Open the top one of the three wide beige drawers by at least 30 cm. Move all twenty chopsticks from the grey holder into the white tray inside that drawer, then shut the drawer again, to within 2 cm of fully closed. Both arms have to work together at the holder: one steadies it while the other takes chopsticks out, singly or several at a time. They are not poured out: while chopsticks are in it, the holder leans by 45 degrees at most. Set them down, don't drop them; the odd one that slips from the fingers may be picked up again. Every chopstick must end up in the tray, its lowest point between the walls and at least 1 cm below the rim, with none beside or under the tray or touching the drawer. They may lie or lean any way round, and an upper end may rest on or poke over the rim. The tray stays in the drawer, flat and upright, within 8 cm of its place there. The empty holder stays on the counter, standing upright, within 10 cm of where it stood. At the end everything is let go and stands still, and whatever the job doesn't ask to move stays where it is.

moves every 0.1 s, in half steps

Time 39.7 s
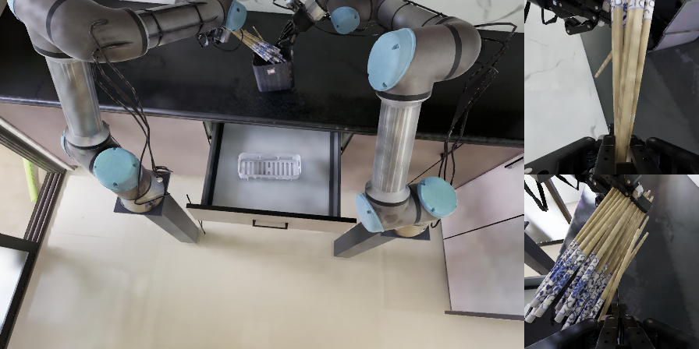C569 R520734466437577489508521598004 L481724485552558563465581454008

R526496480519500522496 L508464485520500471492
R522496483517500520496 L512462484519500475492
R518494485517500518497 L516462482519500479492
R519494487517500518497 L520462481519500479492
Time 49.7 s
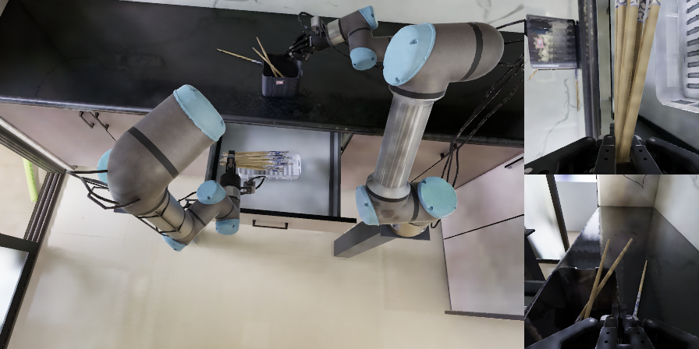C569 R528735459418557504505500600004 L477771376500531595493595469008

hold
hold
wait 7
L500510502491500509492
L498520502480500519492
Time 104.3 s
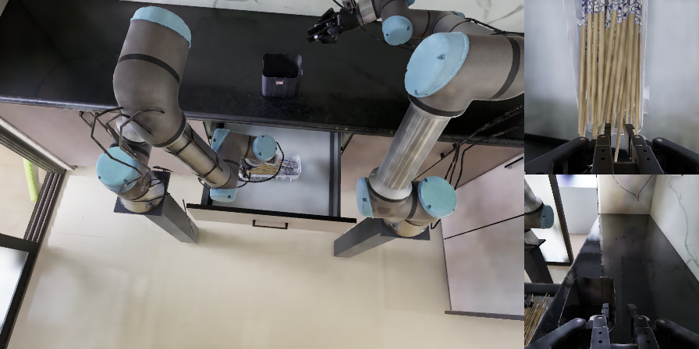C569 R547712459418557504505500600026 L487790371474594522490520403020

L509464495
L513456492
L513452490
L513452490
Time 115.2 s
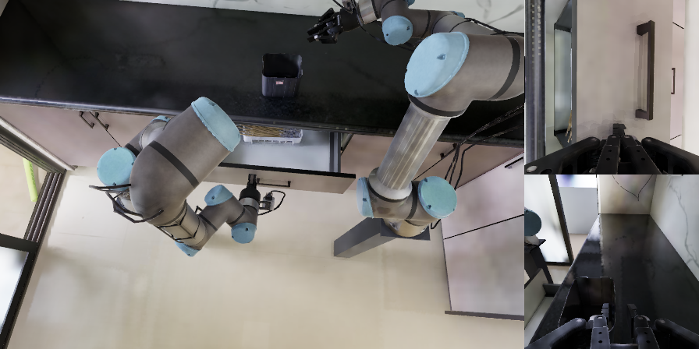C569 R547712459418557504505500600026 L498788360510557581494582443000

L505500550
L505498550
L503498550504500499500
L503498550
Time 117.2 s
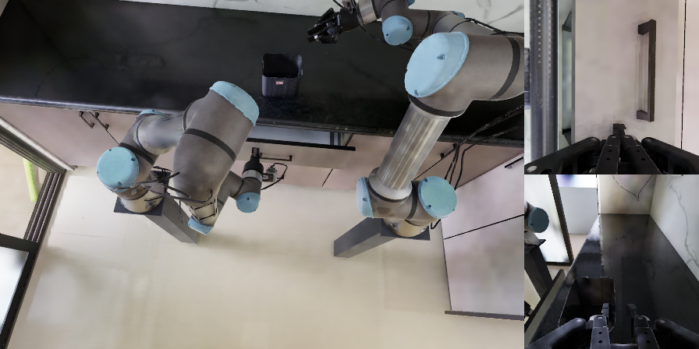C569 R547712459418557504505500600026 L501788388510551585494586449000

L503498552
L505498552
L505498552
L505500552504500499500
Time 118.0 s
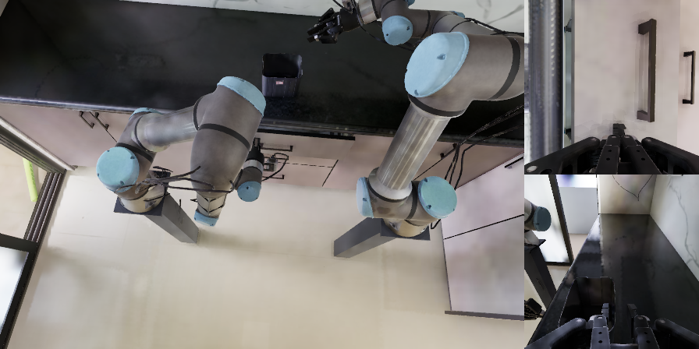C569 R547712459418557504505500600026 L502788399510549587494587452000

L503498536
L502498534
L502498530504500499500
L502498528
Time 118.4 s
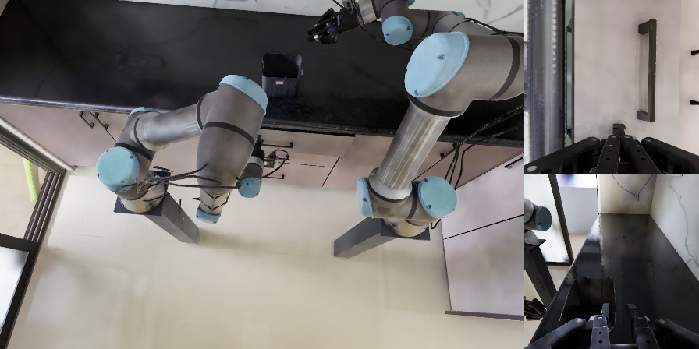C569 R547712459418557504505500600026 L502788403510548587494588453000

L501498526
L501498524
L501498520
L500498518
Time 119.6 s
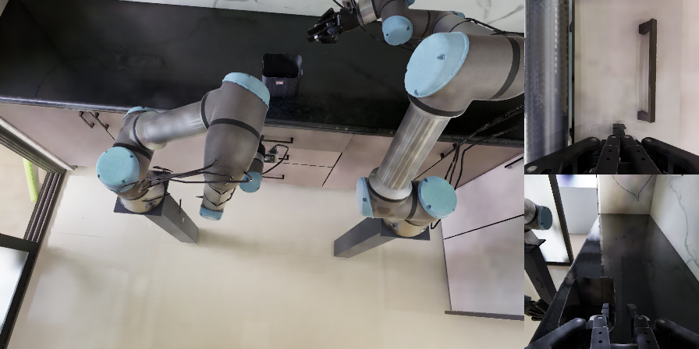C569 R547712459418557504505500600026 L503788408510546588495589454000

L500498512
L499498510
L499498510
L499498510
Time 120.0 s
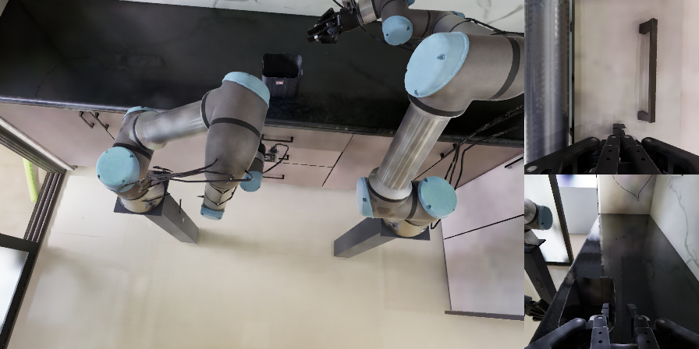C569 R547712459418557504505500600026 L503788409510546588495589454000

L500498512
L499498510
L499498508
L499498506
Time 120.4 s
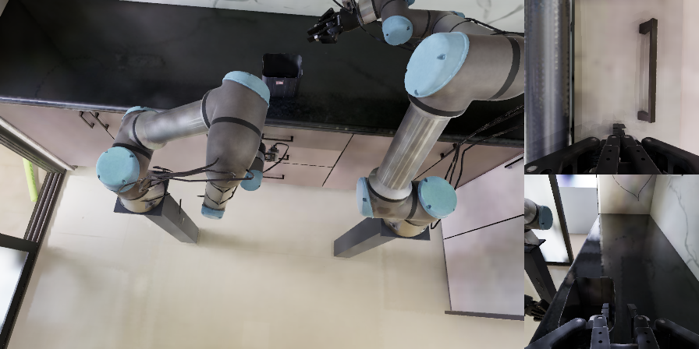C569 R547712459418557504505500600026 L503788410509546588495589454000

L499498504
L499498504
hold
L499492492502500500536
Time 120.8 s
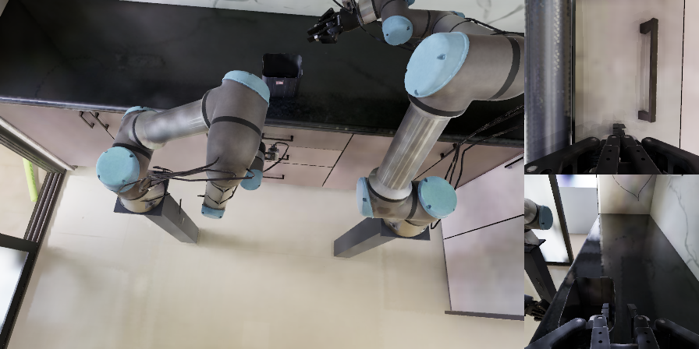C569 R547712459418557504505500600026 L503788411509546588495589454000

L497486480502500500536
L496480470502500500536
L499474462500502500536
L497472460500502500523
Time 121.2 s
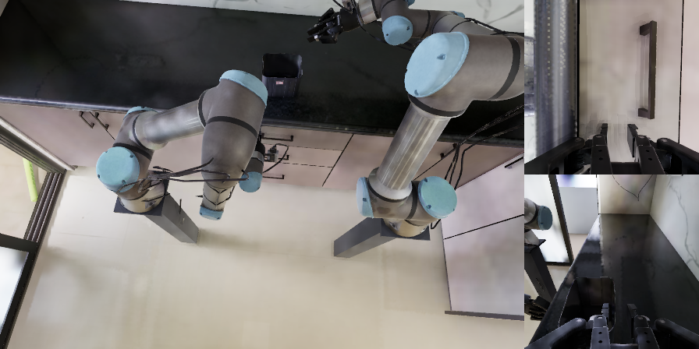C569 R547712459418557504505500600026 L503787409509545589495589455028

L496472458500502500508
L496472456
L496470456
L498478466
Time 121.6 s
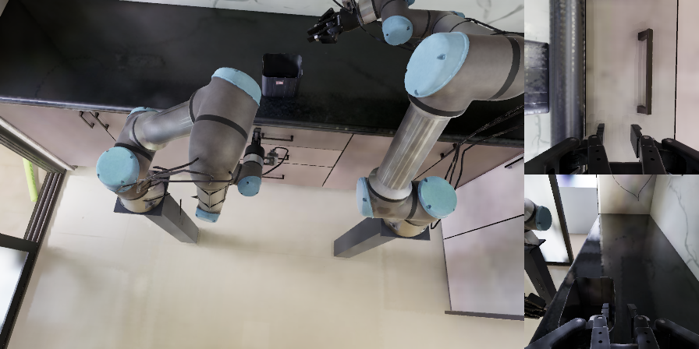C569 R547712459418557504505500600026 L502783404510545589494589455036

L499484476
L500490486
L501494490
L501498494
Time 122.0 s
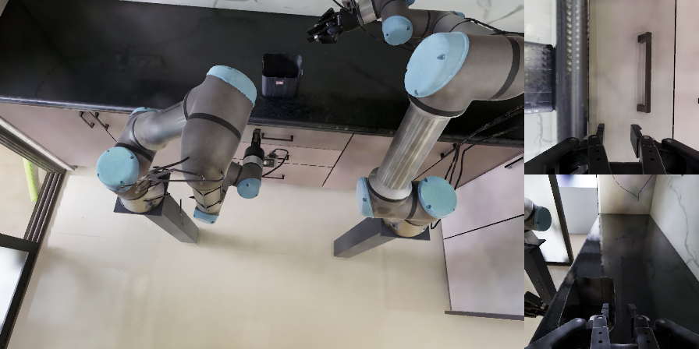C569 R547712459418557504505500600026 L502781402510545589494589456036

L501498496
hold
hold
hold
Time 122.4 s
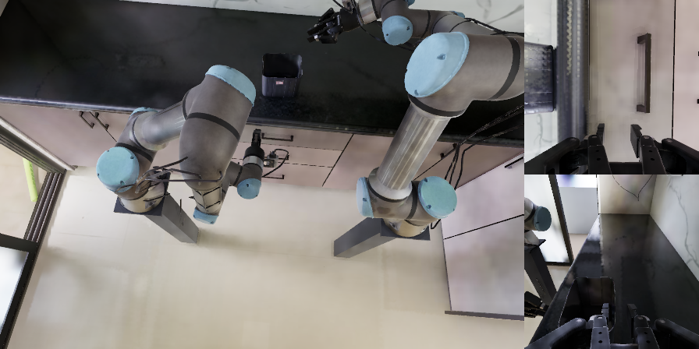C569 R547712459418557504505500600026 L502781401510545589494589455036

hold
hold
hold
hold
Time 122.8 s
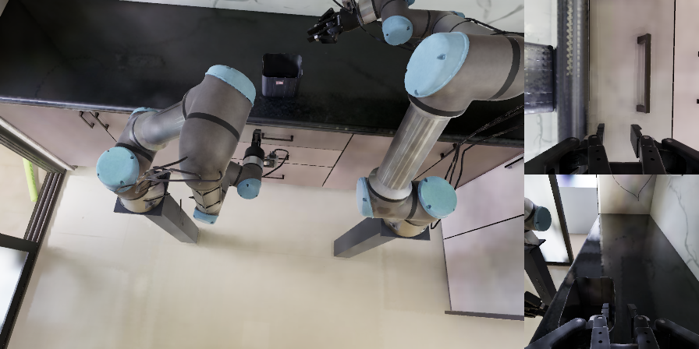C569 R547712459418557504505500600026 L502781401510545589495589455036

hold
hold
hold
hold
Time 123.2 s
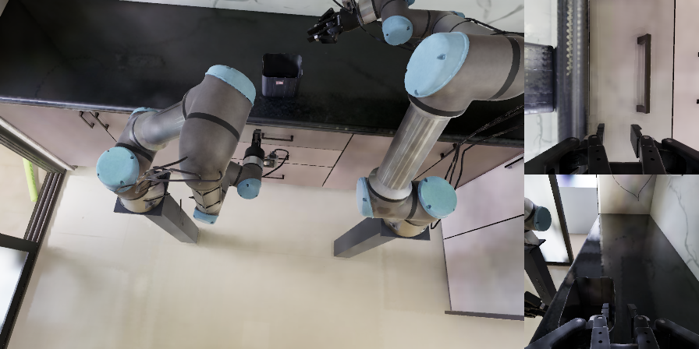C569 R547712459418557504505500600026 L502781401510545589495589455036

hold
hold
hold
hold
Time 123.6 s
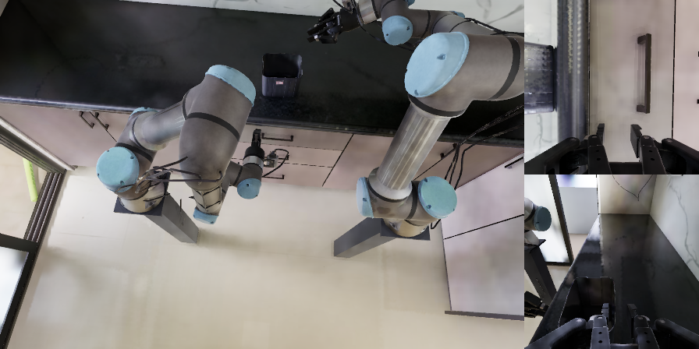C569 R547712459418557504505500600026 L502781401510545589495589455036

done
